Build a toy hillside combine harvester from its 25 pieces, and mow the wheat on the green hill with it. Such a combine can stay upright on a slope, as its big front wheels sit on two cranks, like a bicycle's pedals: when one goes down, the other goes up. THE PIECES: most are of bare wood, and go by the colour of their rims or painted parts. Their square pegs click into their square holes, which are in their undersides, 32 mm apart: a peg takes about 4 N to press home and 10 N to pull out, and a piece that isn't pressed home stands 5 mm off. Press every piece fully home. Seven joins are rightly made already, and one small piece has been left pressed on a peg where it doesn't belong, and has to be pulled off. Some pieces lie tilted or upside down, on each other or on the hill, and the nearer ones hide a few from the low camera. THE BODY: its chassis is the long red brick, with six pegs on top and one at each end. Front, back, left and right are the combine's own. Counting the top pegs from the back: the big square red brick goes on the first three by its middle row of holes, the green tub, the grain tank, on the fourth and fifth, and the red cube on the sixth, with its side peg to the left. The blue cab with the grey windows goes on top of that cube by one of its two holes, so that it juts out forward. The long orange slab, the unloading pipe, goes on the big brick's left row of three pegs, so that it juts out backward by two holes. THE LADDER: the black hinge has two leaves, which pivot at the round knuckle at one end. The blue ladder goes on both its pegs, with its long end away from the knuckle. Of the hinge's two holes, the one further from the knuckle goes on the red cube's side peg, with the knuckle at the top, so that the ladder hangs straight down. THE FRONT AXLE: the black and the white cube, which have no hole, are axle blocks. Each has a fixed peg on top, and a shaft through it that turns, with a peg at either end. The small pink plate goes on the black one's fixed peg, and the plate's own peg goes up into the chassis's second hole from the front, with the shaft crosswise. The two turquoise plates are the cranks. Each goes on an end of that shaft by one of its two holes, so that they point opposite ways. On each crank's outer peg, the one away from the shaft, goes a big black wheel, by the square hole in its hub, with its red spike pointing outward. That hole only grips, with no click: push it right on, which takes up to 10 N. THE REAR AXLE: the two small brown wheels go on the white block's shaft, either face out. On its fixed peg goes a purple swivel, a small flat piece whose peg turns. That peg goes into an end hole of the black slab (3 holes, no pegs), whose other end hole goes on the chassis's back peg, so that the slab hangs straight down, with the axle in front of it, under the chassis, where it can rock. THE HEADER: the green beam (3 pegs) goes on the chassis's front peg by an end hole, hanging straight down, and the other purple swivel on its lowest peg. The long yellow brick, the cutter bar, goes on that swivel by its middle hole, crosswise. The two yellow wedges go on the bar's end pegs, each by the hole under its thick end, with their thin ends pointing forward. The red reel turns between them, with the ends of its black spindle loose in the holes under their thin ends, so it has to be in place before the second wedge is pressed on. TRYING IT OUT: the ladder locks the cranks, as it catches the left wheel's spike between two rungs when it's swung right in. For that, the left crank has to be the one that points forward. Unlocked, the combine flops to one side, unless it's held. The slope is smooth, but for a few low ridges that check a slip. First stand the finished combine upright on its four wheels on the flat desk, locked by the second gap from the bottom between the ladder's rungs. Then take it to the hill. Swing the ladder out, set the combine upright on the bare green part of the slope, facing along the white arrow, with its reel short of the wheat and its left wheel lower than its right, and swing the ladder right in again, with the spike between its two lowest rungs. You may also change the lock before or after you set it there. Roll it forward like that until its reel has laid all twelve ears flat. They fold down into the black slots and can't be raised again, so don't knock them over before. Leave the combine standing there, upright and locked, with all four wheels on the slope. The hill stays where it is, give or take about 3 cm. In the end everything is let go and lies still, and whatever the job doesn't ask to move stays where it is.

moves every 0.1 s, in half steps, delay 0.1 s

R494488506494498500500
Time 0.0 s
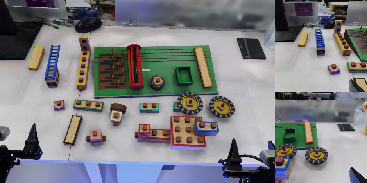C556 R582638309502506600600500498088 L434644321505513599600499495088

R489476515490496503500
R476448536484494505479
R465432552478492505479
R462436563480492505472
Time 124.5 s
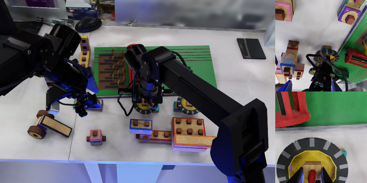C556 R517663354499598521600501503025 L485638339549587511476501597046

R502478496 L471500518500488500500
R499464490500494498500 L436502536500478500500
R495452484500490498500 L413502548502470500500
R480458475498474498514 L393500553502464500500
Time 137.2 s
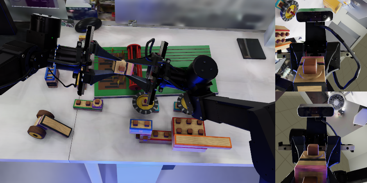C556 R502618351402486511482578440031 L499616350595528510517421559031

R510502499500500500512
R522506495 L501492492500506494490
R542510495498500498500 L501490490500506494490
R556512494 L501492492500504496490
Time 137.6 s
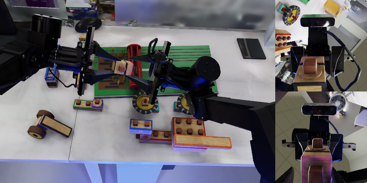C556 R504619352402485513480578441043 L498617351595530512518422560031

R551514521502508494490 L500498496
R539518544503516490490 L500502498496500498490
R521530579505530480494 L496520500482496501490
R510538602506538472500 L492538501470494504490
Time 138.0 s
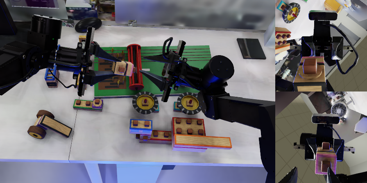C556 R513620358403489521479580444034 L498617350595530510517423561031

R511560608505542456500 L484570499448488509490
R516580601505540446500 L480590497435484512490
R525598581502530434500 L476600494429480515490
R534602560499522428500 L475600492427478517490
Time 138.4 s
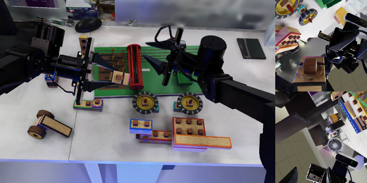C556 R516628377412511546487588454034 L496629350593537507516445582031

R540600532497512424500 L475590486429478517490
R547598513495504420500 L475584482433478514490
R551590489491492420500 L481562483449482511490
R556582472487486423500 L485546487462488508490
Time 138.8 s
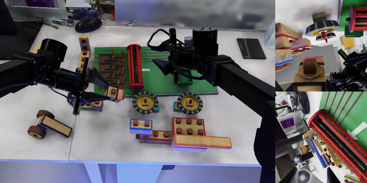C556 R524642385431549554524585454034 L492645348589546501508483598031

R559570454483476425500 L492522493478494505490
R563562444479470427500 L494512494488496503490
R564550430476464431500 L498504498494498502490
R565542420474460434500
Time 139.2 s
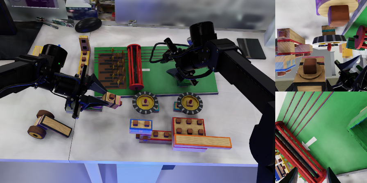C556 R535650379455579542565561454034 L491649347587549498505495600031

R567528412468454438500
R566518408466452442500 L498504498
R564508406463450448500
R562500408461450454500
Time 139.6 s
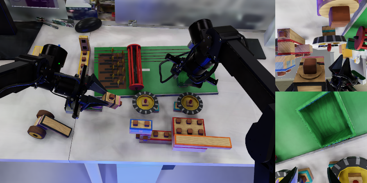C556 R546652367482596521592525468034 L490649347587549498504495600031

R545500425468462468500
R534500440473472478500
R516502463481484489500
R504504476488492497500
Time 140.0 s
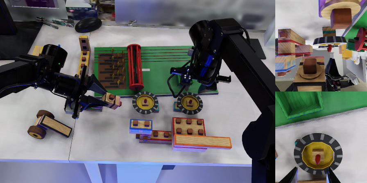C556 R554651358498600505599503487034 L490650347587549498504496600031

R499506482492496499500
R497508484492498501500
R497506486492498501500
R497506486492498501500
